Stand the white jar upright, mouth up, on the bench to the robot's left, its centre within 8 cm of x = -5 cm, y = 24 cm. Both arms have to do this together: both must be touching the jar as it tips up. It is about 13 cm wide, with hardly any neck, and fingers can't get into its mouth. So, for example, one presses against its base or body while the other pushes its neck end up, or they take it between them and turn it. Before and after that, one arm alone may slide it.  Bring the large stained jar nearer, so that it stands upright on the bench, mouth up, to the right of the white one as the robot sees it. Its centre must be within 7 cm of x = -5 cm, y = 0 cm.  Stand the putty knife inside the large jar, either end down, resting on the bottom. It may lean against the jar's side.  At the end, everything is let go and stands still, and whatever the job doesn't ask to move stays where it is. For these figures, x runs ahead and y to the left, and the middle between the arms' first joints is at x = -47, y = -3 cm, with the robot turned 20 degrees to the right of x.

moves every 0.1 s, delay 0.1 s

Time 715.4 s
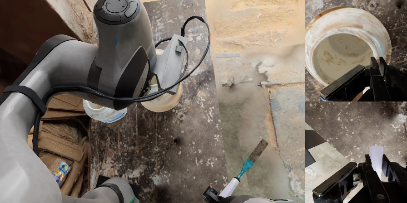C574 R518660217482598494426491567022e642579181 L474656298498600498477498403009e434554193

R500466493493498506490 L522503461
R498462494492498507490 L519507466502501500492
R496458495492498507490 L516511471502501500492
R494455497491498508490 L511513480
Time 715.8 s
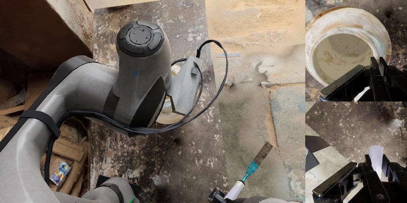C574 R519652217478597490428490568022e646584179 L480659288497600498474497404009e433555187

R492452498491498508490 L507513489503499499492
R489452499491498508490 L504512495503498499492
R487452500490498508490 L503511499503497499492
R484453500490497508490e492490512 L503506500503497499492
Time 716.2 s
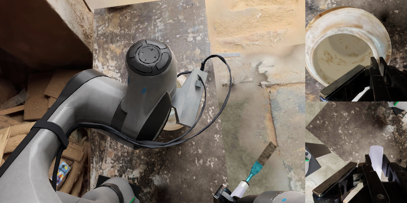C574 R519640219471595485430490571022e647586179 L481664284497600498473497404009e432556186

R481453501490497508490e490488514 L504502501503497499492
R479455504490497508490 L504502501502498499534
R476457507490497508490 L504502501502498499534
R473459509489497507490 L503483501502498499534
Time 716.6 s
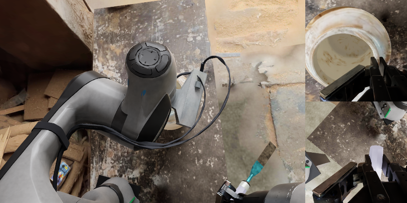C574 R516628220463591480432488573022e647586181 L482664285497600499473498404019e432556185

R471461512489497507490 L502465499502498499523
R468463514489497506490 L499451498500500492511
R466464516489497506490e469467525 L495442497499501485500
R463465519489497506490e466465525 L487443496497504478500
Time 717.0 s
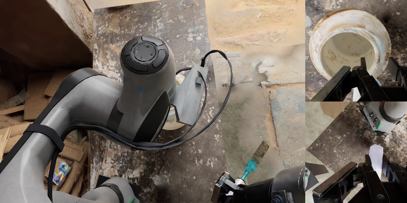C574 R511618223455585473434489574022e645584186 L482655286503600500474501403042e430557182

R461467522490498506490 L480448495497506475500
R457469526490498507490 L471457494497507474500
R453469528490499508490 L466464493497507475500
R457476524492499507490 L473476492497505481500
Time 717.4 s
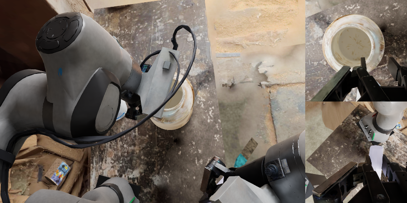C574 R505609229450579465435492575022e640580192 L475641287528596497470506405042e423561175

R457479524492499507490 L470484492497505483500
R456481525492499507490 L467488493497505484500
R454481527492500508490 L461489494497505484500
R451484530493500508490 L454491495497504484500
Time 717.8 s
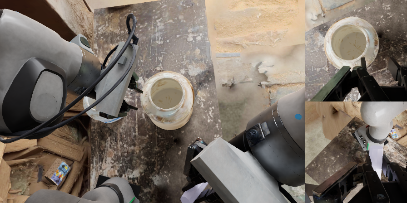C574 R497605235445573459436495576022e634576199 L465637286544590493467509406042e417563172

R448487532494501508490e455474524 L451492496498503485500
R447489532494501507490e452474523 L449492497498503487500
R455491526497501505490 L461493498499503491500
R454495529498500503490 L460495499498503493500
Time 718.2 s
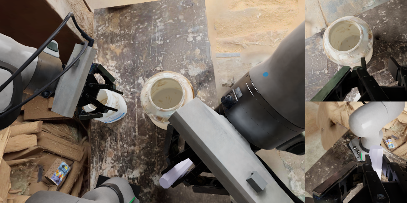C574 R488603242440566454437497577022e627573206 L453636285558581491467513407042e415564172

R451496531499500503490 L458498499498503494500
R447497535500500504490 L452501500497503494500
R443500537501501503490 L459503501496503498500
R442501538 L469505502496502501500
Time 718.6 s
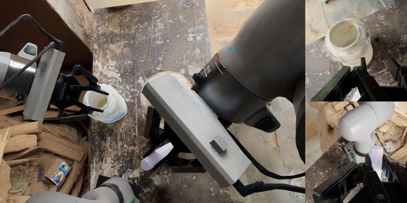C574 R479604249439563452437498577022e618571213 L444634284566575492468518407042e413564172

R443501537502501502490 L480505502496503504500
R446501536503501502490 L485506501496503505500
R450500533504501502490e442485511 L486505500496503505500
R456497529504501502490e448487507 L486505500496502505500
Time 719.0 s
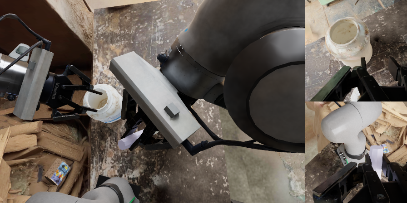C574 R468609257440563451437500577022e606569220 L442634284566575490467517407042e413563174

R462495525505501502490 L488504501497502504500
R467492522505501502490 L491503502498501502500
R471490518505501503490 L495502501
R474489516504500503490 L497501500
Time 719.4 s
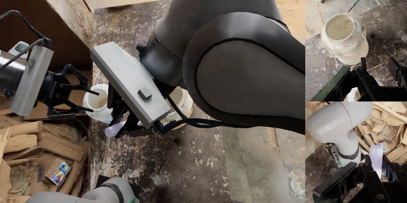C574 R461611263440564451437500578022e598569224 L439635285563576487465513407042e414562177

R476489514504500503490
R478488513504500503490 L500499498
R479488511504500503490 L501499498
R479487510504500503490 L502499498
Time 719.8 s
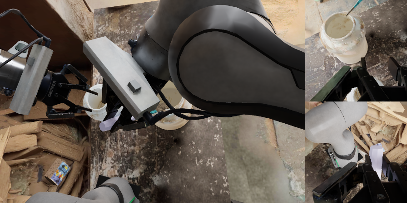C574 R458613265440563451437500578022e594570226 L438636285563576487465513407042e414561178

R481486509504500503490 L502499498
R483486508505500503490 L502499498
R485485506505500503490 L502499498
R487484506505500503490 L502499498
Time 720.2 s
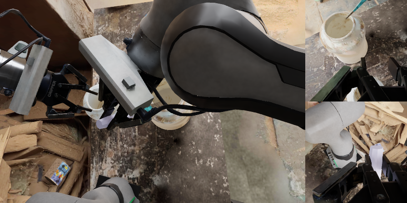C574 R456613266440563451437500578022e593570227 L438636285563576487465513407042e414561178

R488484506505500503490 L502499498
R488485505505500503490 L502499498
R489487504504500503490 L502499498
R491491503503501502490 L502499498
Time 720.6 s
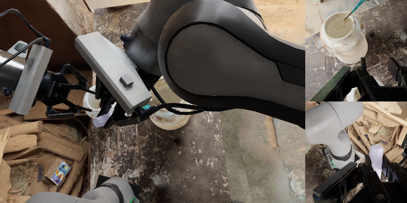C574 R454610267439563452437497577022e591569226 L438635285563576487465513407042e414561178

R495496502 L502500498
R498500502 L502501499
hold
R501502501
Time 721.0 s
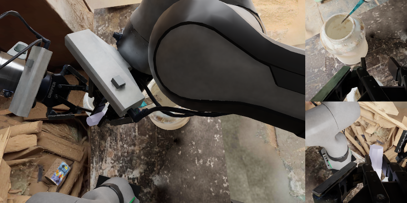C574 R453609268438564455437495578022e589568225 L439635284564576487465514407042e414562177

hold
L500500502
R500501498 L499500502
R500500498 L499500502
